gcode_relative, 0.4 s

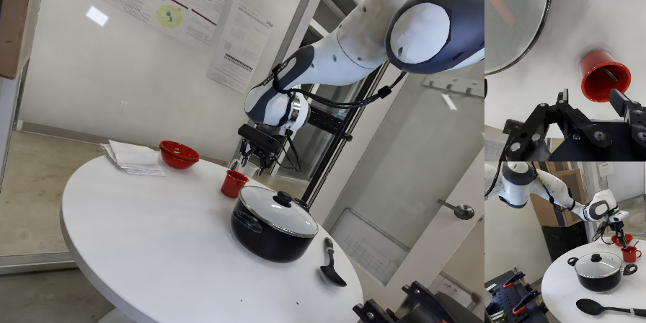R 770 -160 133, 16 -20 -97, 87 49 4, 62. Camera 142 458 369, 72 -65 -24, -53 -75 40

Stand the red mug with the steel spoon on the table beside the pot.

G91 G1 X0.5 Y0.6 Z0.6
